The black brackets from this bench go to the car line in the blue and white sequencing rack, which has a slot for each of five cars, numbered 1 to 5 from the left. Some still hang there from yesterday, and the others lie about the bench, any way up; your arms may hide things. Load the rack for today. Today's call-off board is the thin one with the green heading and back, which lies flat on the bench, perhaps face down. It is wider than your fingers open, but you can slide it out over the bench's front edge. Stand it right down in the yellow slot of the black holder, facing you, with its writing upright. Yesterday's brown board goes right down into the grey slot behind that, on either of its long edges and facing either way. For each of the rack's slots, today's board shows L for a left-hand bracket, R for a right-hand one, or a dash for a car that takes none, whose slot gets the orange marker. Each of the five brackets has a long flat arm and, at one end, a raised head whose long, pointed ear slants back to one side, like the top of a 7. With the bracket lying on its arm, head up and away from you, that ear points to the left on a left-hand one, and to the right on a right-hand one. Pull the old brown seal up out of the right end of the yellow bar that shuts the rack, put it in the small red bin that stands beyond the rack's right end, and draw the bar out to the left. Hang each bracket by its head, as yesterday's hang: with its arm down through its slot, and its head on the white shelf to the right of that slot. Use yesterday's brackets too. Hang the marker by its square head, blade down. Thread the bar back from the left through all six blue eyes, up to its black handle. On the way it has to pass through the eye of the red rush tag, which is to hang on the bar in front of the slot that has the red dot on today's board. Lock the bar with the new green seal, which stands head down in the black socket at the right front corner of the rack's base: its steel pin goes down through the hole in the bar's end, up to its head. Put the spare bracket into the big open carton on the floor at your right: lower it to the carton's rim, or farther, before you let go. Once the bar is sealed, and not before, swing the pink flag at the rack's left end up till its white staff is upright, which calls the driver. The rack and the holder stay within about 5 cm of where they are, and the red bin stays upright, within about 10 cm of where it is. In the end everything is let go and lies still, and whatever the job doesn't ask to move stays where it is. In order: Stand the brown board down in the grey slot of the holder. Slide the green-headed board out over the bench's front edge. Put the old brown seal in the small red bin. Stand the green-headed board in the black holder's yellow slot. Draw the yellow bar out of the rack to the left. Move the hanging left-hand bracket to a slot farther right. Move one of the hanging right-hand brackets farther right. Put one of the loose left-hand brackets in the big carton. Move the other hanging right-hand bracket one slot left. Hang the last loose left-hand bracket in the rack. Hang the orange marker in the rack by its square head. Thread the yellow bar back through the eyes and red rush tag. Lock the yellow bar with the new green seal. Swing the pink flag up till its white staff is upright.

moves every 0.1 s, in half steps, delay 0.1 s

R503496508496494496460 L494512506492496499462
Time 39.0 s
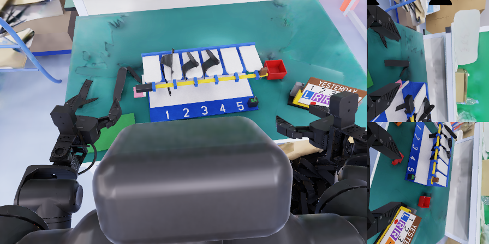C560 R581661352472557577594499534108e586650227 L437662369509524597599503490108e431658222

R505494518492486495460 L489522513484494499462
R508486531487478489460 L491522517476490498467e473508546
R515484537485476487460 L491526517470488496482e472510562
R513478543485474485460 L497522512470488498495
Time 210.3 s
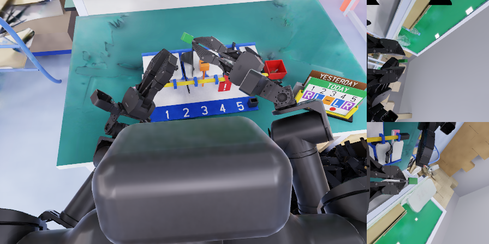C560 R509616377422500563545429555005e585655261 L495616366557441557545464418030e426660256

hold
hold
hold
hold
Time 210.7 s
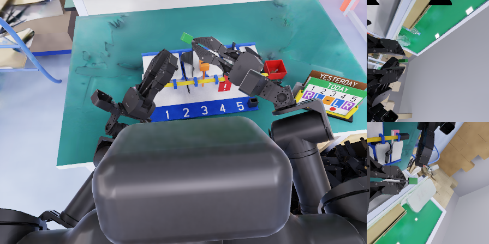C560 R509617377422500563545429555005e586655261 L495616366557441557545464418030e426660256

hold
hold
L511490511
L522480523498502500500
L530472526
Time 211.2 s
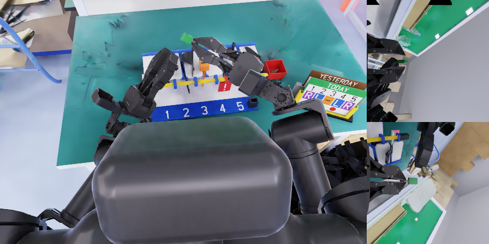C560 R509617377422500563545429555005e586654261 L496615368557441558545464419030e427659257

L530472528
L530474526498502500500e503492540
L528476524e497490538
L517486511
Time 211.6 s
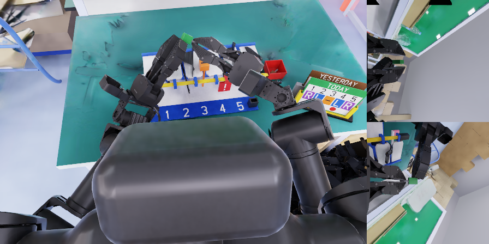C560 R509617377422500563545429555005e586654261 L502610374557442558544462419030e429659264

L506496504
hold
hold
hold
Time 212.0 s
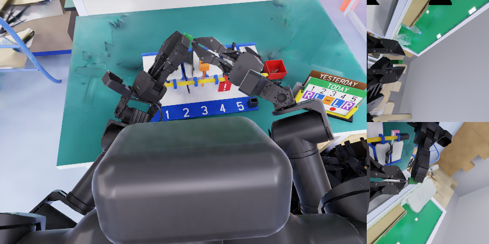C560 R509617377422500563545429555005e586654261 L503609375558442558544463418030e429658266

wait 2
L502498498500500500470
L500498500500500500470
L500498500500500500479
L500500500500500500489
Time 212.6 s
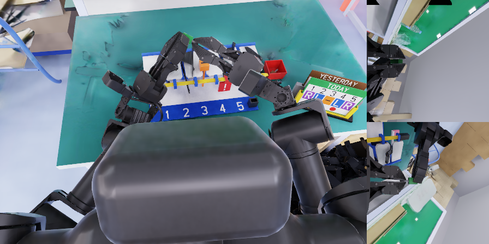C560 R509617377422500563545429555005e586654261 L503609375558442557544463418012e429658266

L500500500500500500489
L498500500500500500489
R500500500500500500519
R500500500500500500519
R502500500500500500516
R502500500500500500506
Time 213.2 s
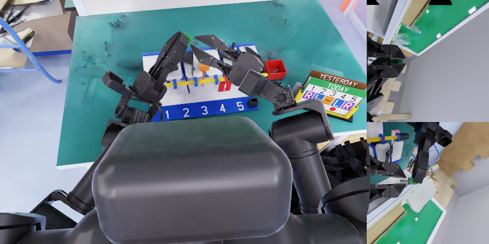C560 R509617377422500563545429555019e587654260 L503609375558442558544463418012e428658266

R521500484e529492482 Le485494509
R542500469e539488463 Le483492511
R557508462498502498500 L506502500
R564514463494504500500
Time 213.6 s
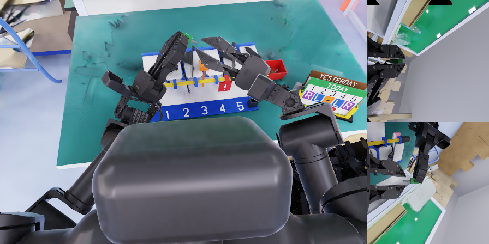C560 R514617373422500563545429555022e591653256 L503609375558442557544463418012e427657267

R552512472494504500500
R551526486488506503500
R556538496482506507500
R564548501478508508500 Le487494509
